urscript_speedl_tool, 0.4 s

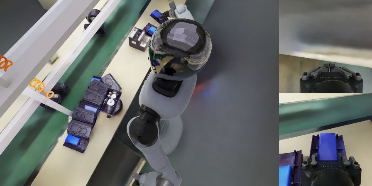R 190 1068 1211, -51 66 55, 73 -1 68, 54. L -23 1470 -250, -24 96 -10, 44 20 87, 3. Camera 1911, 0 93 35, 100 0 0

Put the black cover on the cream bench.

speedl(in_tool([-0.042, 0.008, 0.033, 0.01, -0.04, -0.01]), a=5) # right
rq_move(154) # right
speedl(in_tool([-0.035, 0.001, 0.035, 0.03, -0.10, 0.01]), a=5) # left
rq_move(255) # left
